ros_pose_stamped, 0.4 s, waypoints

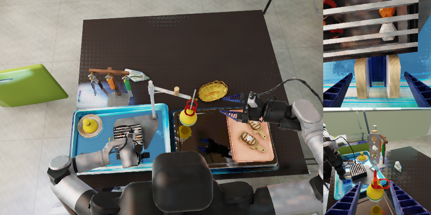R 389 -249 417, 34 91 -24, 94 -35 1, 54. L 275 164 51, 18 -1 -98, -2 -100 1, 100. Camera 6 25 1356, 38 -2 -92, -7 -100 -1
right_pose: {position: {x: 0.3891, y: -0.2492, z: 0.4165}, orientation: {x: -0.645, y: -0.453, z: -0.507, w: 0.350}}
right_gripper: {position: 0.0543}
left_pose: {position: {x: 0.2753, y: 0.1636, z: 0.0510}, orientation: {x: 0.996, y: -0.009, z: 0.088, w: 0.006}}
left_gripper: {position: 0.0997}

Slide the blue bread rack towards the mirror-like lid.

right_pose: {position: {x: 0.3891, y: -0.2491, z: 0.4166}, orientation: {x: -0.645, y: -0.453, z: -0.507, w: 0.349}}
right_gripper: {position: 0.0546}
left_pose: {position: {x: 0.2759, y: 0.1632, z: 0.0364}, orientation: {x: 0.996, y: -0.011, z: 0.089, w: 0.006}}
left_gripper: {position: 0.1000}
